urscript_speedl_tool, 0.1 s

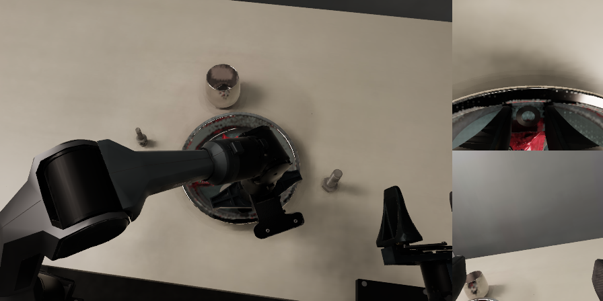R 261 492 160, -7 -4 100, 95 31 8, 100. L 52 726 228, 0 100 1, -95 0 -32, 27. Camera 741, 0 91 42, 100 0 0

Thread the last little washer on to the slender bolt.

speedl(in_tool([0.000, 0.000, 0.000, 0.00, 0.00, 0.00]), a=5) # right
rq_move(0) # right
speedl(in_tool([-0.006, -0.003, -0.003, 0.00, 0.00, 0.00]), a=5) # left
rq_move(226) # left
